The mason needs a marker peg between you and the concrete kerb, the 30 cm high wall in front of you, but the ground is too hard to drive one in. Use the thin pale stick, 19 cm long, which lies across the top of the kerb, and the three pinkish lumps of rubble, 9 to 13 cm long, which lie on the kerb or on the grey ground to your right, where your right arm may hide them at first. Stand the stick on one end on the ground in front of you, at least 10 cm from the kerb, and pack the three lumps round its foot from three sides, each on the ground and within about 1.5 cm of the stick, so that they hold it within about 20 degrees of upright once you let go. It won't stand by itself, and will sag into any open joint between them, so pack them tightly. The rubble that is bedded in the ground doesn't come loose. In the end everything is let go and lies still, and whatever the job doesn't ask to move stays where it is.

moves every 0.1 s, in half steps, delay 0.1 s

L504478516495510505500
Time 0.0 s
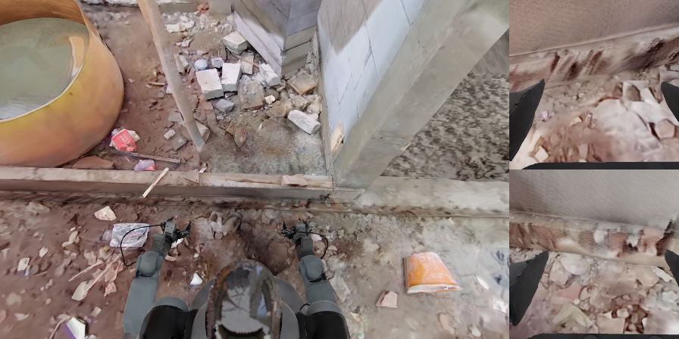C564 R552833335489558581599504511092e580779186 L414837336521561577596502473093e398771192

L509454529489520510500
L512424551490530512500
L514422552488534514500
L513424559488534516500e396436615
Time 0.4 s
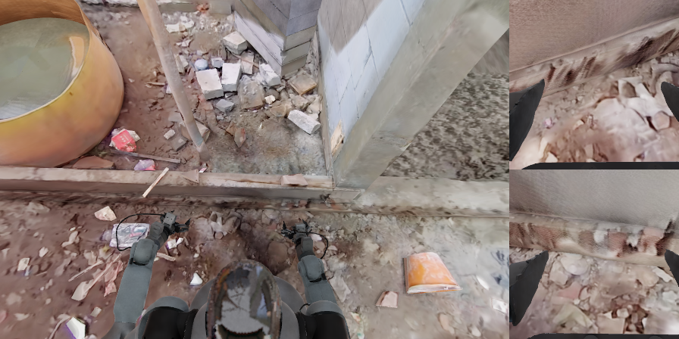C564 R552833335489558581599504511092e580779186 L415828342528568567591505458093e389767201

L518428562486532514500e402422628
L511444561486532514500
L510454563486530514500
L507466562486528514500e450398635
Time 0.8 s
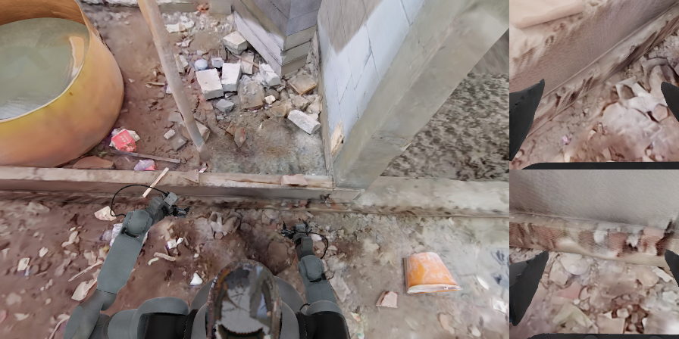C564 R552833335489558581599504511092e580779186 L421813356537578550575507434093e371751230

L501468561486528516500
L505474562486528514500
L504474566486526514500
L505474570488524512500
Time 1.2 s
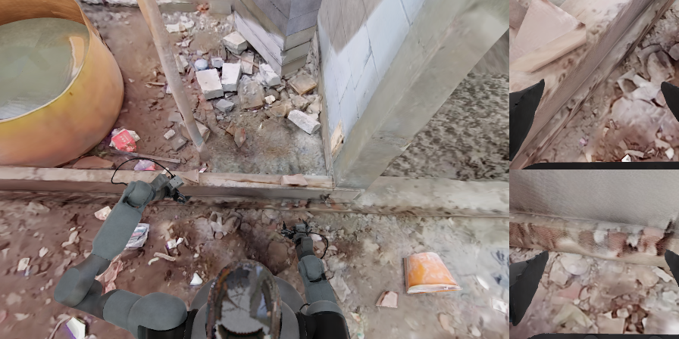C564 R552833335489558581599504511092e580779186 L423807368537586534558507419093e368739255

L509474569487522510500
L500486542493512507500
L500488536495510507500
L499492535491514507500
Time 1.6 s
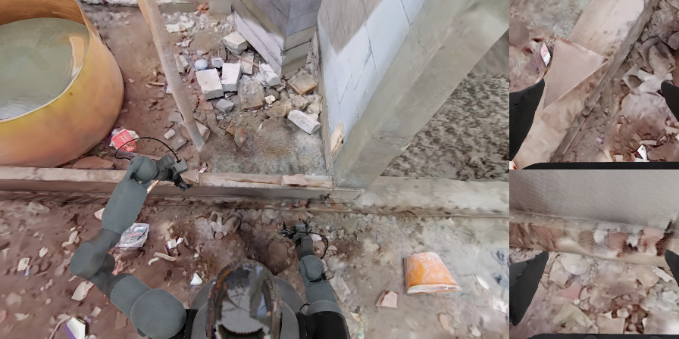C564 R552833335489558581599504511092e580779186 L424803377535591523547505412093e375736273

L509484543493514505500
L498492529497506505500e519472542
L495494521497504505500e513470532
L497496519495508505500
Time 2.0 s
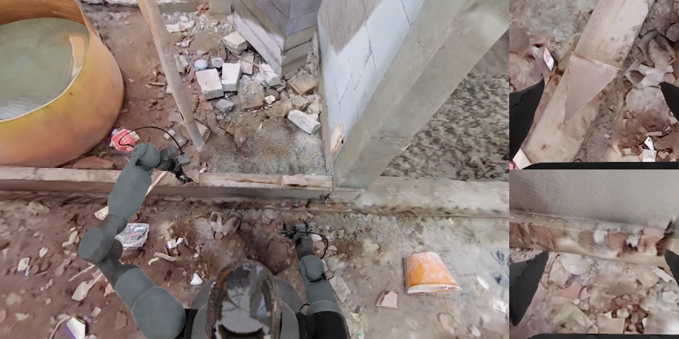C564 R552833335489558581599504511092e580779186 L426801383534592518540503408093e380732282

L501494520496508503500
L498496516496504503500
L496498513497504505500
L500496514498504502500e512470523
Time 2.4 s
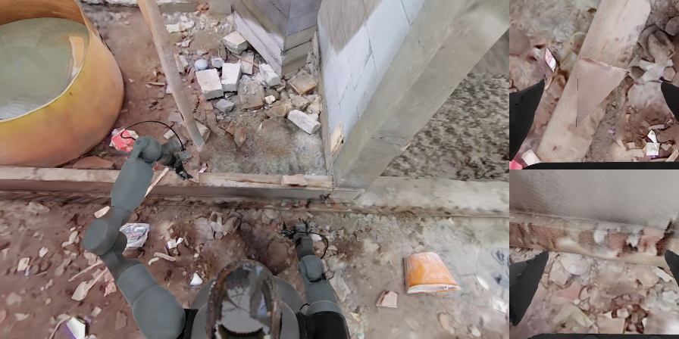C564 R552833335489558581599504511092e580779186 L427799387533593513535501406093e384729288

L502496514498504502500e512468523
L494498511
L499500504
hold
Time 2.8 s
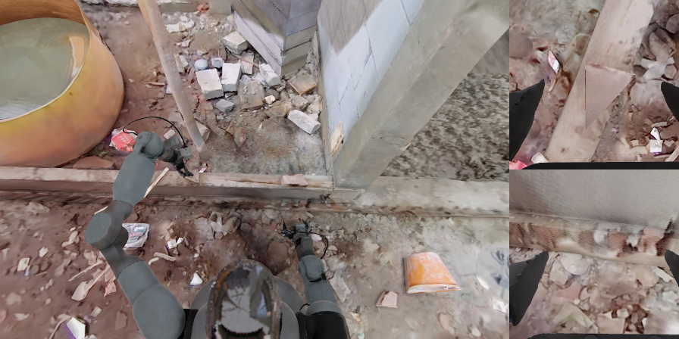C564 R552833335489558581599504511092e580779186 L427799389532594512533501406093e385726291

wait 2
L499518494
L502536490
L507552483
L511554482
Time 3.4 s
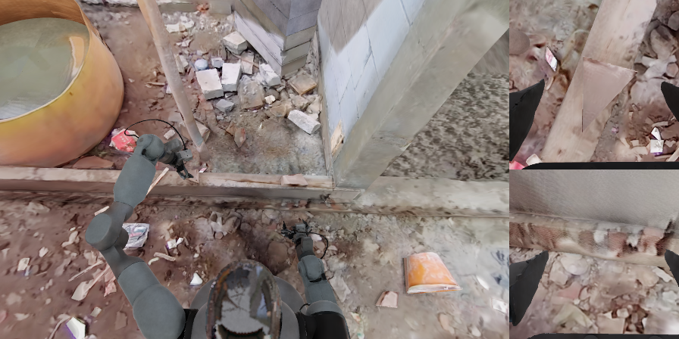C564 R552833335489558581599504511092e580779186 L427805387532594512534501406093e385728290

L512550488
L514546496e505506503
L519540503e509504509
L513542504
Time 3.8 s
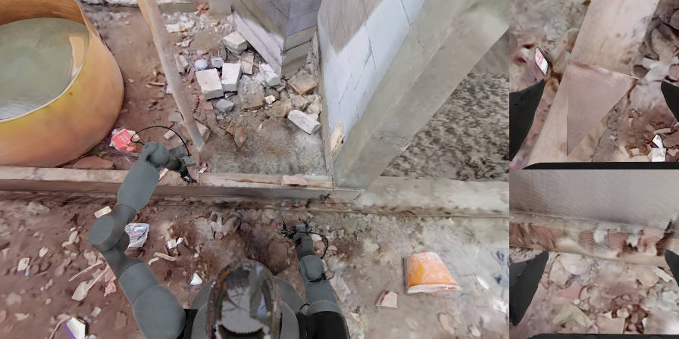C564 R552833335489558581599504511092e580779186 L430814386532594512533501406093e386731289

L515540504
L514542502
L510528500
L504514499
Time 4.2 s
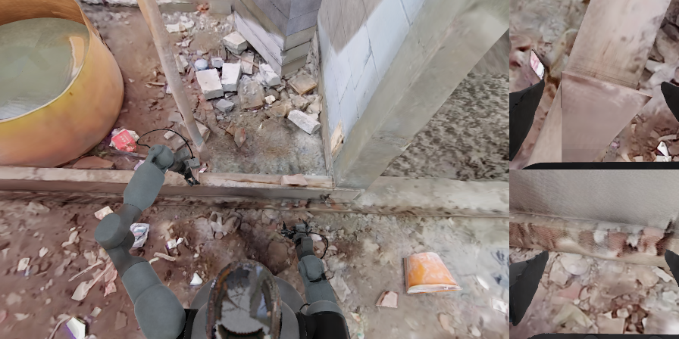C564 R552833335489558581599504511092e580779186 L432821387532594512533501406093e388733291

L500504500500498500460
L502504500500498500460
L504502499500500500460
L502502500500500500460
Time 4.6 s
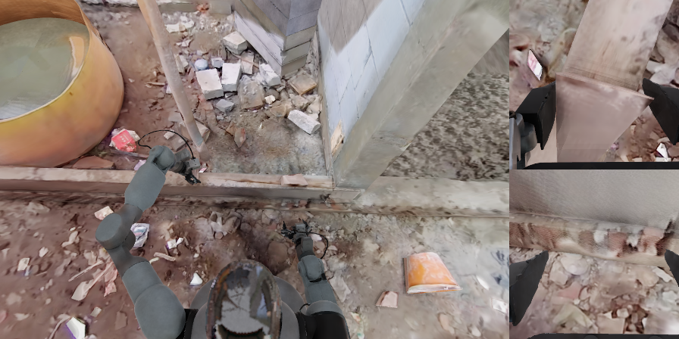C564 R552833335489558581599504511092e580779186 L432822387532594512534501406065e389733291

L500502502500500500460
L500502502500500500460
L500502502500500500460
L500484502
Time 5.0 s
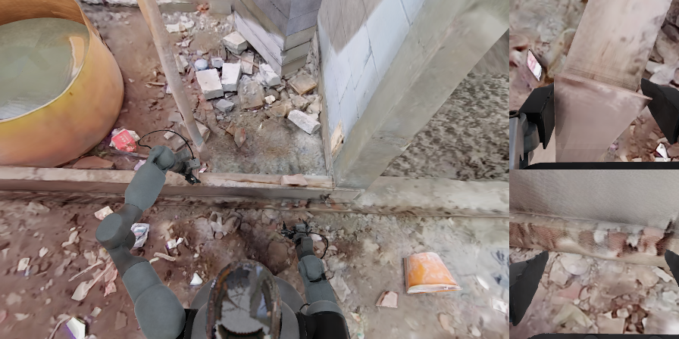C564 R552833335489558581599504511092e580779186 L432822387532594512534500406064e388733291

L500466500
L500452502
L503446506
L507466503
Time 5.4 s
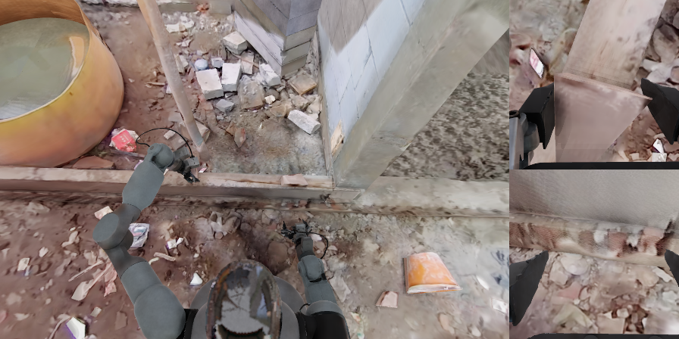C564 R552833335489558581599504511092e580779186 L432815386532594512534500406064e387731291

L505484503
L502494502
L502494502
L502494502
L502494502
L502494502
L502494502
L502496502
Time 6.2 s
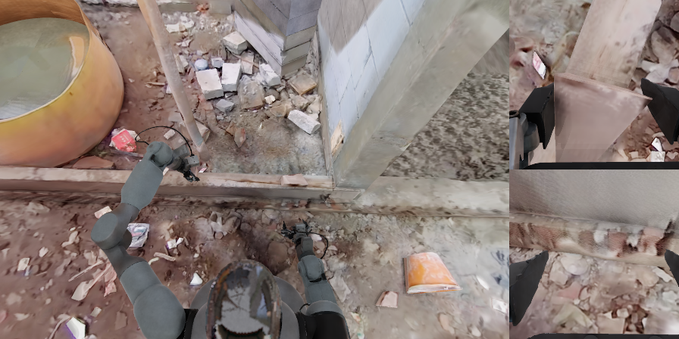C564 R552833335489558581599504511092e581779186 L432814387532594512534500406064e386730290

hold
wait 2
R500486510495488495500 L515494481508500499490
R499470520490476489500 L530490461516498500490
R501448534494468485500 L544490443520502499490
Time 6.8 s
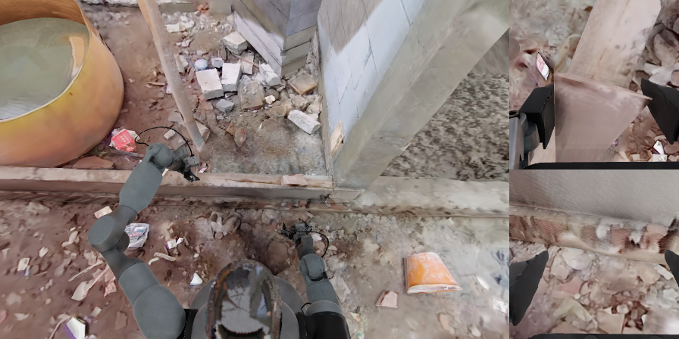C564 R551832336484562577598501519092e588777192 L433812384531593519537506407064e382731285

R502446536491466483500e608474587 L557490437522504497490
R501450534489466483500e671418625 L559488436524504496490
R502448536491466481500 L555490435524504498490
R507456535491464479500 L559496436524502498490
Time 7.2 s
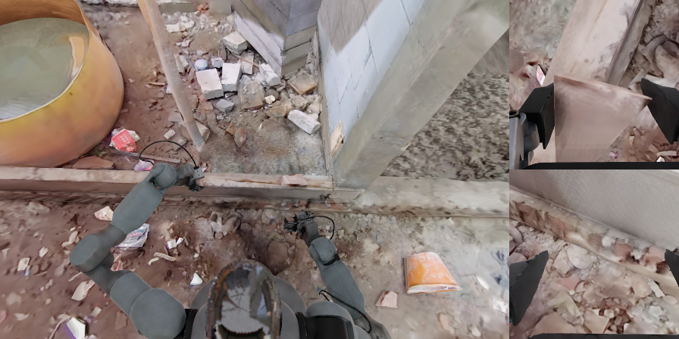C564 R550823342474569568592496539092e609769209 L441810375532589532536520409064e373733272

R506460538491464479500 L559502436522502497490
R510464541489466479500e571366635 L559514438520504497490e481502454
R511466545489468481500 L558522445520502497490e486504464
R514470549491468481500 L559534446510502498490
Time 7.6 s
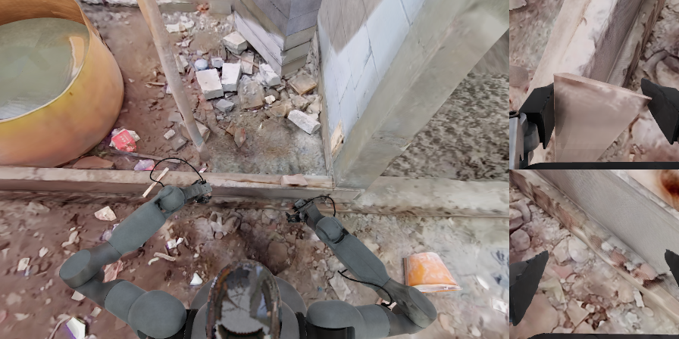C564 R549815348467577554578489562092e630743237 L451811365533582547537534414064e369734262

R511474545489468481500 L559542446
R513478547489468481500 L554542457496500499490
R514478550489468481500 L552546460490500500490
R508482551489468481500 L549550464488500500490
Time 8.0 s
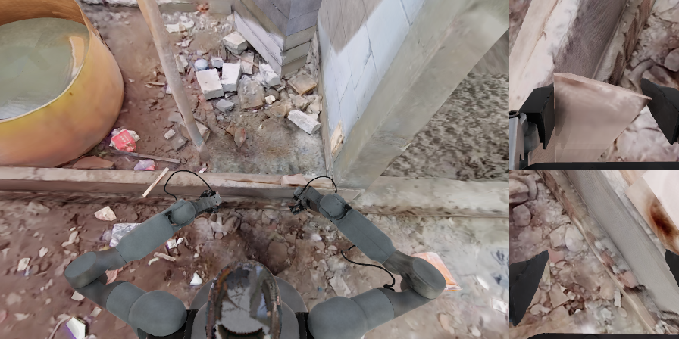C564 R550810356465585539558488580092e631726257 L462819355534582547538534414064e370738262

R508480553491468483500 L544550471488500502490
R506482554489468483500 L538556474488500504490e525486557
R507484558489470483500 L541556476490500503490
R505482560489470483500 L539558478490500502490
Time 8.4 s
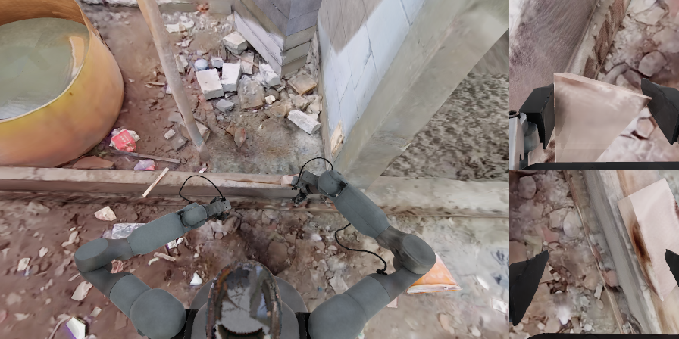C564 R550807366469593521532490594092e622717276 L472830348533586539538526411064e375736273

R509484557489470483500e434452587 L539558478490500502490
R509484559489470483500e424452587 L537560478490498502490
R513484561489468481500 L539560476490500502490
R511484557489470483500 L537560478492500501490
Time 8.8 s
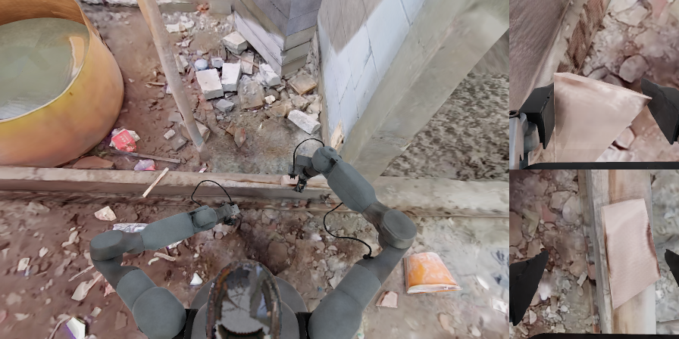C564 R550804376476597506507496600092e608710292 L481840344533589533538520410064e382740280

R509486555489474483500 L537562476490498502490
R509492535495488491500 L538562474488498502490e543512540
R507496517 L539560476490500502490e545508542
R509500503 L535560480492500501490
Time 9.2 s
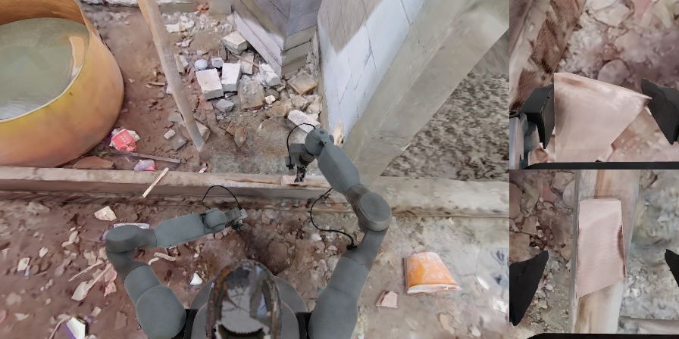C564 R550802383482598499495500600092e596708302 L489851339532591527539514409064e389744286

Re498484500 L535560480492498501490
Re498482500 L537562476490498502490
R505498503 L538560474490500502490e554512534
L520540485494500501490e538490535
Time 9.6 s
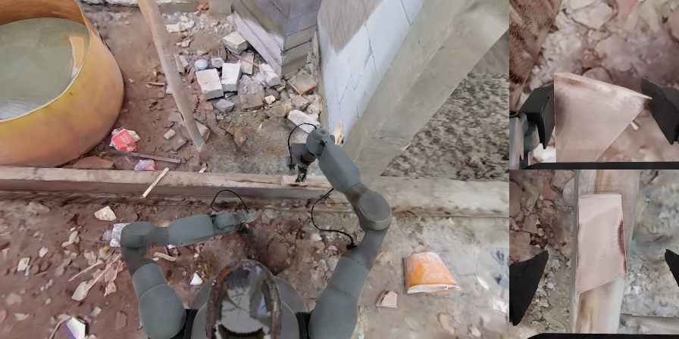C564 R551802383482598499496501600092e596706302 L497862335532592522540508409064e398749290

L513534492496500503490
L516534496496498503490
L526536484494500501490e540502524
Re496480501 L514526486e533488527
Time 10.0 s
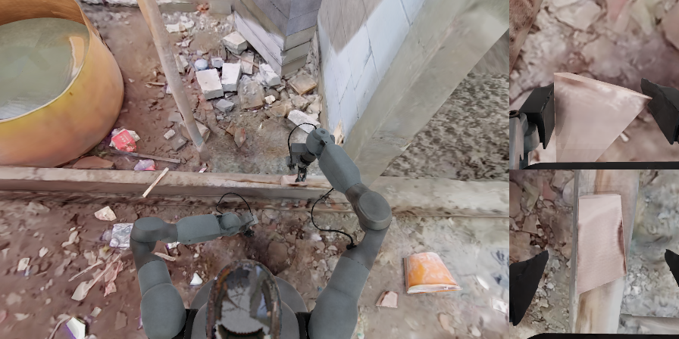C564 R551802383482598499495501600092e596706302 L503869332532593517540503409064e405749295

Re496480503 L506522497498502502490
R506500499 L506520497
L511520492498500500490
L508518489e527488520
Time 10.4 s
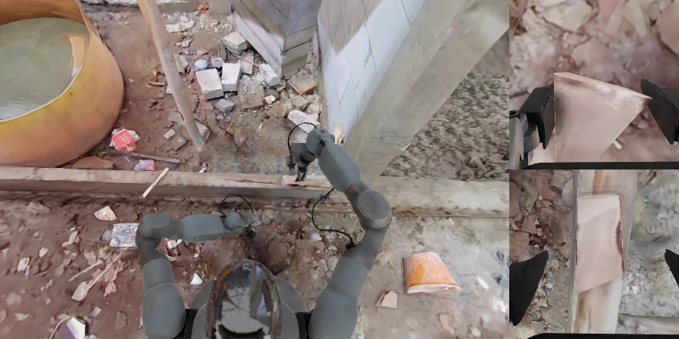C564 R551802383482598499495500600092e595704302 L504872331531594516540503408064e410748299

L507516491496500501490e530482524
L506514497
Re496484501 L506516499
Re494482503 L505514495
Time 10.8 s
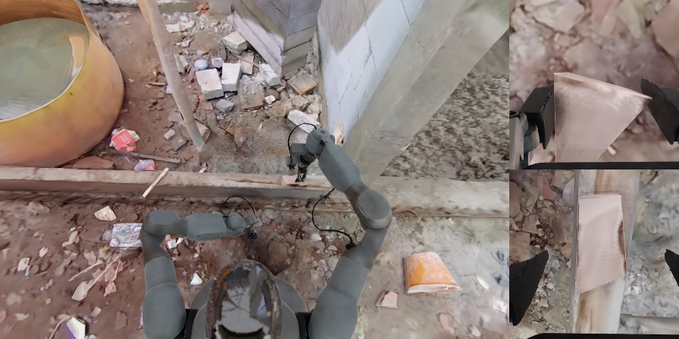C564 R551802382482598499496501600092e595703302 L506874331531594515540501408064e414747302

L501510492e516490514
L499506496e514486512
L498504500
hold
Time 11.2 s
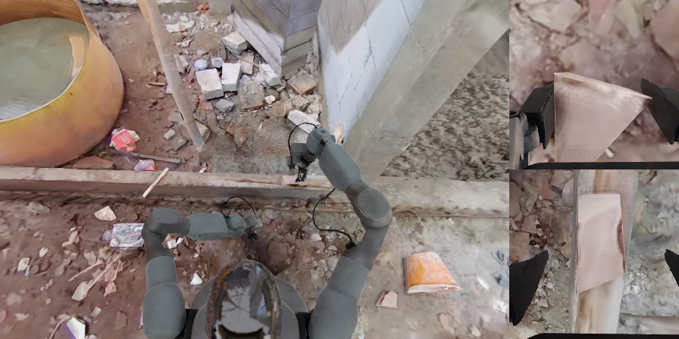C564 R551802383482598499496500600092e595702302 L506875330531594514540501408064e416746303

hold
hold
hold
hold
